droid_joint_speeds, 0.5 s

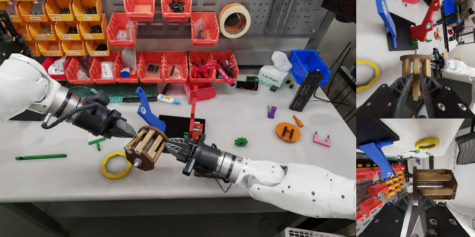R joints 4 -47 -37 -101 -89 36 -18, 452 107 158, 30 95 5, -95 29 9, 9. L joints -63 -58 99 -85 -134 49 -64, 434 207 189, 11 -72 -68, -15 -69 71, 14. Camera 85 38 672, 67 7 -74, 10 -99 0

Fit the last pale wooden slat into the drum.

[0.00, 0.00, 0.00, 0.00, 0.00, 0.00, 0.00, 1.00, 0.06, -0.15, 0.12, 0.03, -0.07, -0.10, -0.14, 1.00]
